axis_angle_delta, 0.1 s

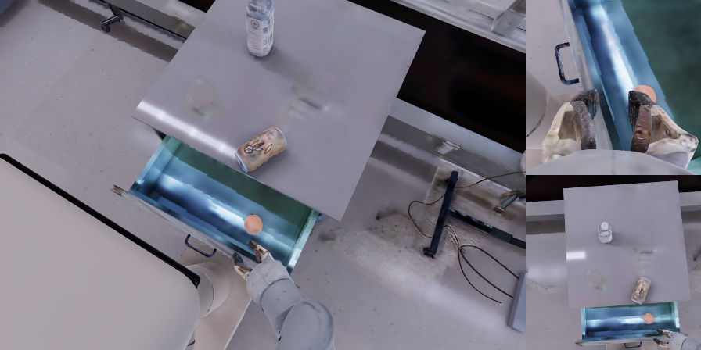R 189 -92 -64, 25 70 -67, 96 -28 6, 30. Camera 192 -141 657, 25 14 -96, 50 -87 0

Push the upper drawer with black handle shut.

position: -3.3 -1.2 0.3; rotation: 0.40 -0.01 -0.92 7.6; gripper: 1.3
